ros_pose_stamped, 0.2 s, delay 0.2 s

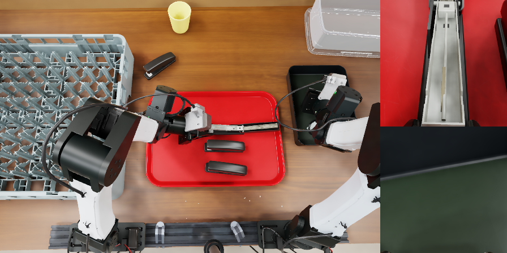R 420 -385 16, 79 -20 -58, -25 -97 -1, 51. L 300 -31 16, -1 -89 -46, -100 1 1, 29. Camera 64 30 785, 31 0 -95, -2 -100 0
right_pose: {position: {x: 0.4200, y: -0.3855, z: 0.0165}, orientation: {x: 0.883, y: -0.111, z: 0.453, w: 0.054}}
right_gripper: {position: 0.0511}
left_pose: {position: {x: 0.3003, y: -0.0307, z: 0.0160}, orientation: {x: 0.604, y: -0.604, z: 0.362, w: 0.372}}
left_gripper: {position: 0.0288}

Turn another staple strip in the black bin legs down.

right_pose: {position: {x: 0.4218, y: -0.3969, z: 0.0505}, orientation: {x: 0.898, y: -0.032, z: 0.437, w: 0.034}}
left_pose: {position: {x: 0.3015, y: -0.0283, z: 0.0133}, orientation: {x: 0.608, y: -0.607, z: 0.361, w: 0.363}}
left_gripper: {position: 0.0000}
